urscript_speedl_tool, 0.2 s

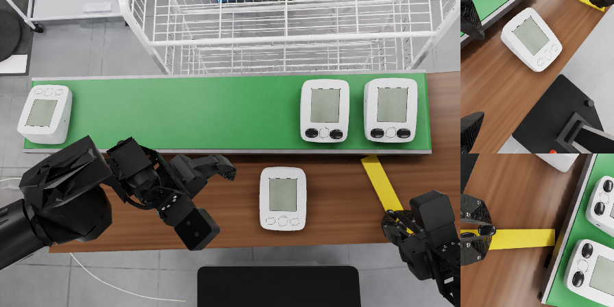R 229 829 22, -17 89 43, 93 -1 37, 15. L -117 759 57, 31 94 -10, -73 17 -66, 97. Camera 905, -12 98 19, 99 12 0

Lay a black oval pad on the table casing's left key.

speedl(in_tool([0.088, -0.184, -0.030, 0.26, 0.15, -0.92]), a=5) # right
rq_move(223) # right
speedl(in_tool([-0.071, 0.125, -0.085, 0.44, 0.03, -0.88]), a=5) # left
rq_move(0) # left
